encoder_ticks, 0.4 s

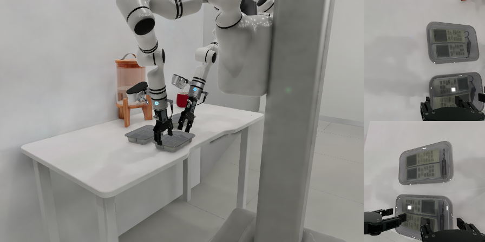R joints 61 103 -161 -92 48 45 95, 234 57 54, 8 42 -91, 8 -91 -41, 62. L joints -31 -67 155 106 -63 -41 -58, 231 197 56, 8 -28 -96, -1 -96 28, 62. Camera -394 1014 425, 53 -80 -28, -83 -56 0
2746,3223,218,1006,2594,2562,3131,62,1692,1290,3809,3257,1329,1585,1383,62

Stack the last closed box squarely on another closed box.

2447,3124,190,964,2403,2274,3021,62,2000,1288,3632,3063,731,1676,2264,62
